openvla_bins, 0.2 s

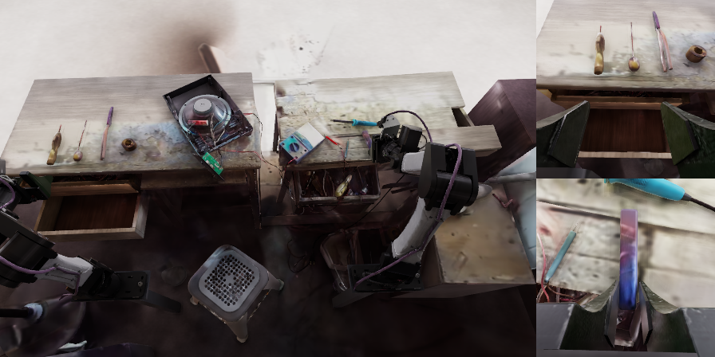R 386 -102 1104, -21 -40 89, 96 -23 13, 24. L -697 1 894, -5 -74 68, 100 -5 1, 87. Camera 933, 0 -47 -88

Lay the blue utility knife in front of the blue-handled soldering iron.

128 127 127 128 128 128 146 128 128 128 128 128 128 254
